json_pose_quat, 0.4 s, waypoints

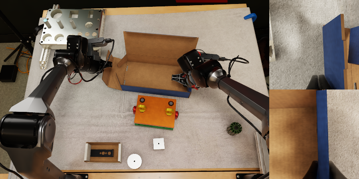R 368 -124 37, 34 -5 -94, -15 -99 0, 8. L 426 204 53, 30 -36 -88, -14 -93 34, 0. Camera 11 33 853, 37 6 -93, 0 -100 -7
{"right": {"position": [0.368, -0.124, 0.037], "rotation": [0.013, 0.982, -0.072, 0.173], "gripper": 0.008}, "left": {"position": [0.426, 0.204, 0.053], "rotation": [0.181, 0.969, -0.041, 0.164], "gripper": 0.000}}

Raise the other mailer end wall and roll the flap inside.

{"right": {"rotation": [0.013, 0.983, -0.070, 0.171], "gripper": 0.000}, "left": {"position": [0.415, 0.168, 0.058], "rotation": [0.180, 0.971, -0.041, 0.150], "gripper": 0.042}}
